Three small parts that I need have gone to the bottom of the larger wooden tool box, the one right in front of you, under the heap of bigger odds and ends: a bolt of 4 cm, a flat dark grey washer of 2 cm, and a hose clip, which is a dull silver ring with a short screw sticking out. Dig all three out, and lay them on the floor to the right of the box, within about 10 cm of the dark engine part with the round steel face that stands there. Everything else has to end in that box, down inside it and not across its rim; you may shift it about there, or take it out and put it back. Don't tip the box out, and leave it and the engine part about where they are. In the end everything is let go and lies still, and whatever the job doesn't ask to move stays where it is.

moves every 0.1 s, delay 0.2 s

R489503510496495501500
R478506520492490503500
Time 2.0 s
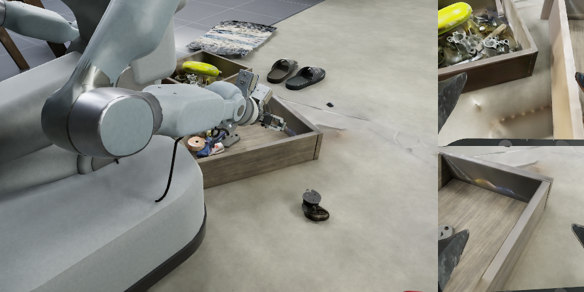C536 R539637475548557566580501440102e457562354 L447637569572557539549499413101e335553482

R481501521494491502500
R481499522494491502500
R476503524492488503500
R482500522495491502500e525514505
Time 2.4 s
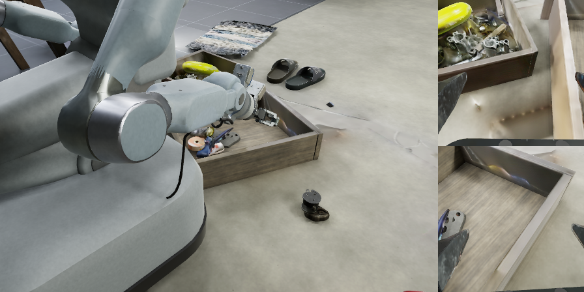C536 R531641481538567564587498451102e463566355 L447637569572557539549499413101e335553482

R482501521495491501500
R475504523492488502500
R481501521494491502500
R482500522494491502500e643495512
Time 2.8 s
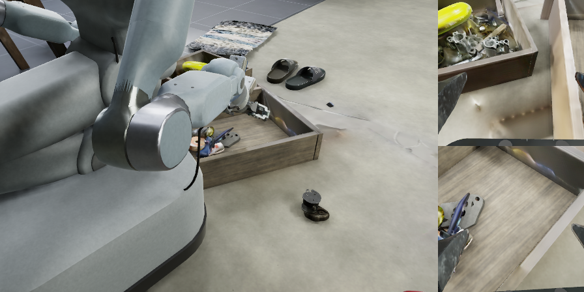C536 R522643489525575561594497465102e481571359 L447637569572557539549499413101e335553482

R476504523490486501500e650489539
R481504519492487500500e601492542
R485503519494488499500
R481505518493490501500
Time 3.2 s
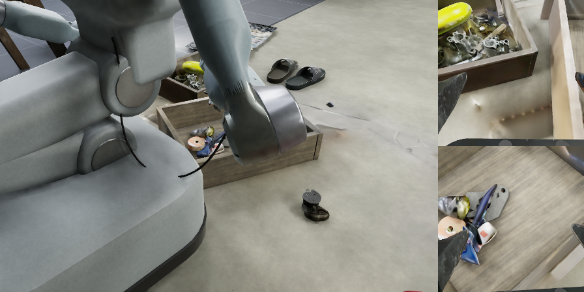C536 R514644497515582556597498477102e521571368 L447637569572557539549499413101e335553482

R485502519494490500500e555490555
R494501512497493499500e536490536
R496501510497495499500
R491503508496495500500
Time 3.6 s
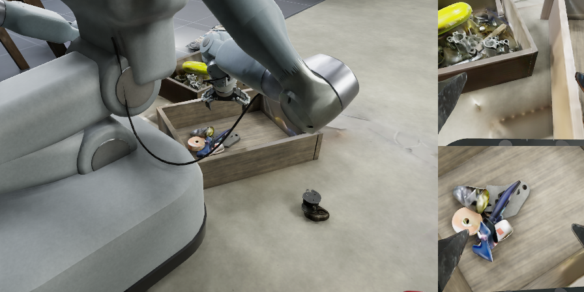C536 R507645504507586550599499489102e542568385 L447637569572557539549499413101e335553482

R491501511497495500500
R494502508497496500500e517492525
R496501507498497500500
R497501506498497500500
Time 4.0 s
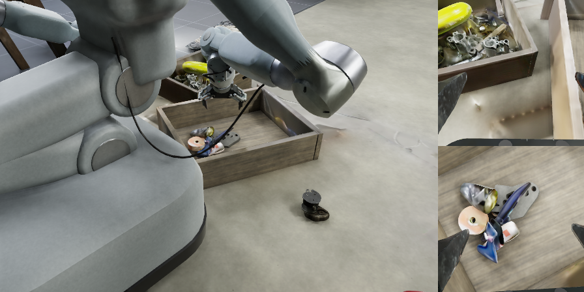C536 R503646506503589546600500495102e548566395 L447637569572557539549499413101e335553482

R495502504498497500500e511493518
R496501505498497500500
R497501505
R499501503e507494511
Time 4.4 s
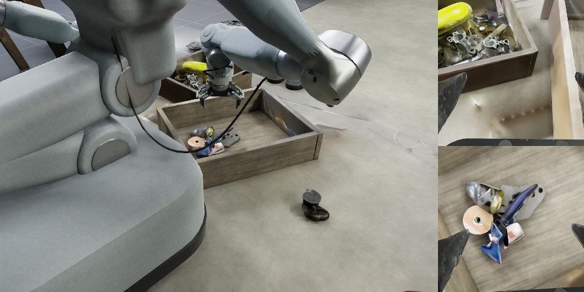C536 R501646508500590543600500499102e552564402 L447637569572557539549499413101e335553482

Re507493508
hold
hold
hold
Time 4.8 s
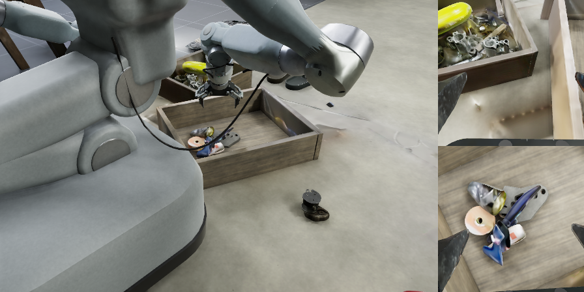C536 R501647509500590543600500499102e554563405 L447637569572557539549499413101e335553482

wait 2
R493510498498499500487
R487519496496498500487
R485521494496497500490e502501520
R492513495497498500500e508493518
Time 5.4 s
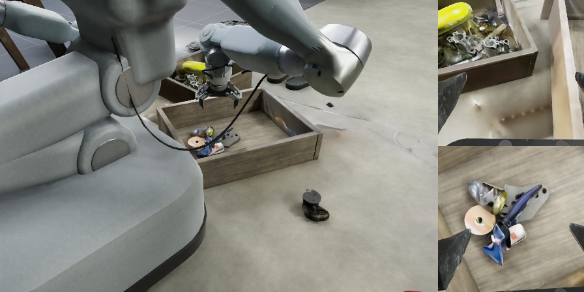C536 R499650509500591541600500500091e554564407 L447637569572557539549499413101e335553482

R496509497498499499486
R495510498498499500487
R492511497498499500491e506494518
R494509497e509490521
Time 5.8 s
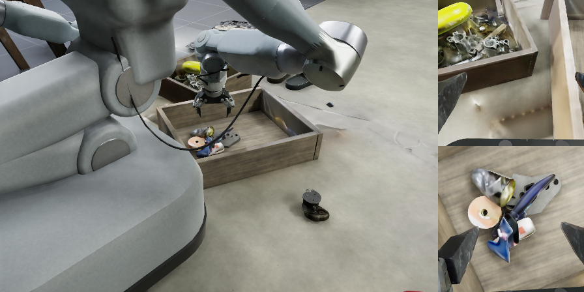C536 R496654508499592538600500502081e555563413 L447637569572557539549499413101e335553482

R497507499499498499500
R497507497
R496506498498499500500e506492516
R495507498e507489521
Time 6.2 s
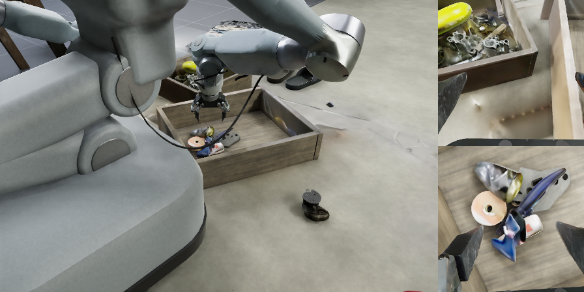C536 R493658507499593536600500503076e556562419 L447637569572557539549499413101e335553482

R500504500
R501503498
Re502496505
Re502496505
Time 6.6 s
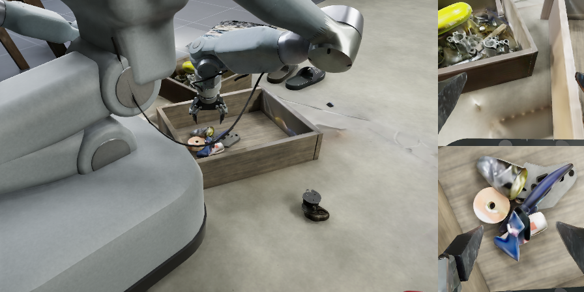C536 R492660506499594535600500504076e558559424 L447637569572557539549499413101e335553482

hold
hold
hold
R500515497500501500485
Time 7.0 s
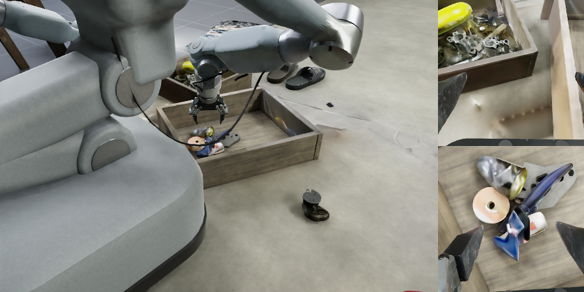C536 R492660506499594535600500504076e558559425 L447637569572557539549499413101e335553482

R501530494500501500485
R500526492498501500490
R501524494499501500490e498502509
R500526498500501500492e497503510
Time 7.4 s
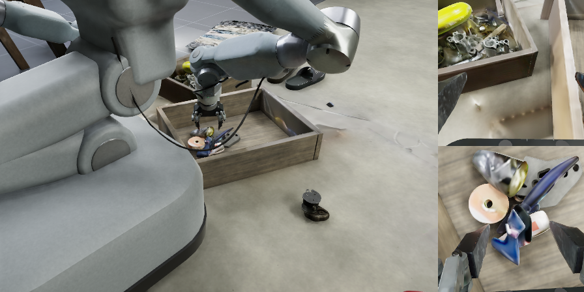C536 R492668505499594534600500503062e557561425 L447637569572557539549499413101e335553482

R503528496499500499495
R501525498
R500517498
R500511498
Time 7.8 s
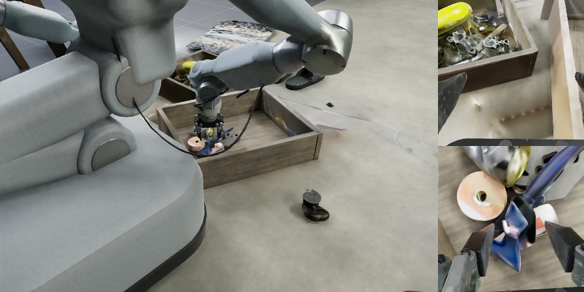C536 R492677505499594535600500502054e555563428 L447637569572557539549499413101e335553482

R500505500500500500460
R499502499500500500460
R500501499500500500468
R501502498500500500473
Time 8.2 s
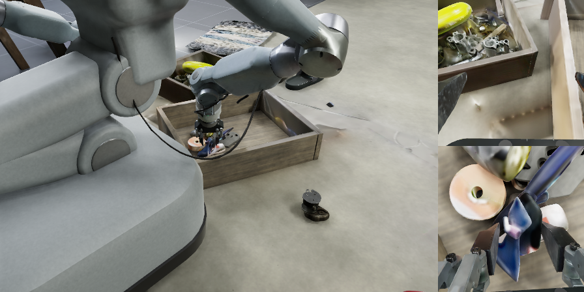C536 R492680505499594535600500502038e554564428 L447637569572557539549499413101e335553482

R501502498500500500473
R501502497499500500474
R502486497
R503471497
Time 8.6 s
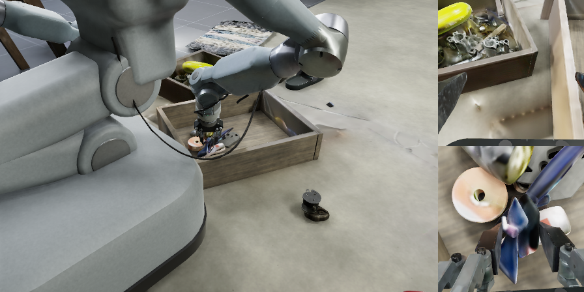C536 R492680505499593535600500502038e555563428 L447637569572557539549499413101e335553482

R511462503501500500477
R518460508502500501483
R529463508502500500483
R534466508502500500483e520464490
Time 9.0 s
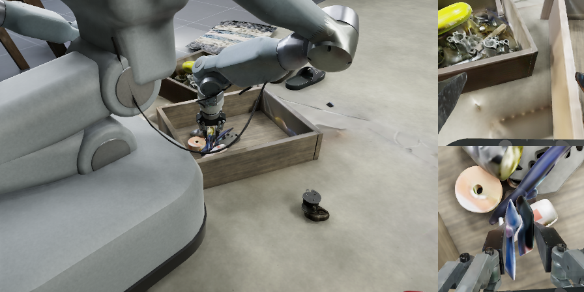C536 R495670502499594533600500502029e558559425 L447637569572557539549499413101e335553482

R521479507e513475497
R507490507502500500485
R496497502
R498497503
